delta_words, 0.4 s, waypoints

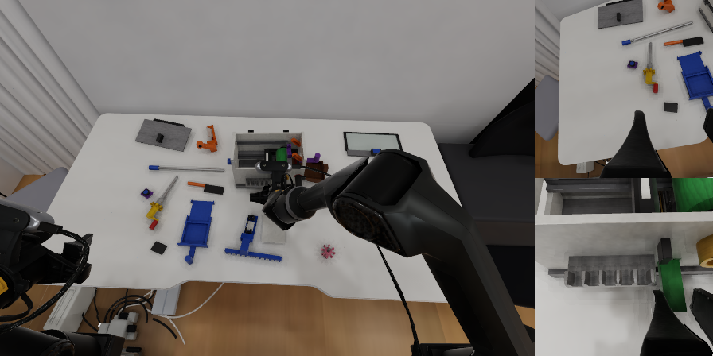R 27 642 370, -1 77 64, 100 0 1, 27. L -318 398 148, -6 70 71, 95 27 -18, 53. Camera 684, 0 84 54, 100 0 0

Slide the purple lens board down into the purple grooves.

R right 70 up 74 near 27 tipnear 7 ccw 3 tipleft 7 close 1 L left 23 down 81 away 86 tipnear 14 cw 6 tipleft 12 close 2
